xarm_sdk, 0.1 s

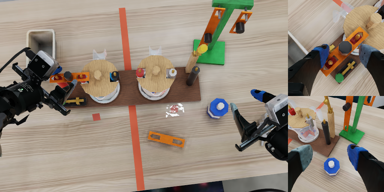R 246 -249 192, 84 37 -40, 40 -92 0, 48. L 376 136 140, 49 -59 -64, -76 -65 1, 43. Camera 132 -15 817, 24 -4 -97, -15 -99 0
right.set_servo_cartesian([246.1, -249.4, 191.9, -179.9, -66.2, 23.6])
right.set_gripper_position(438)
left.set_servo_cartesian([376.0, 136.1, 139.9, 179.5, -50.1, -49.4])
left.set_gripper_position(392)

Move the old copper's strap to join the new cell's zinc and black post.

right.set_servo_cartesian([246.1, -249.5, 191.8, -179.9, -66.2, 23.5])
right.set_gripper_position(457)
left.set_servo_cartesian([377.7, 132.1, 139.5, 179.6, -50.7, -49.8])
left.set_gripper_position(0)
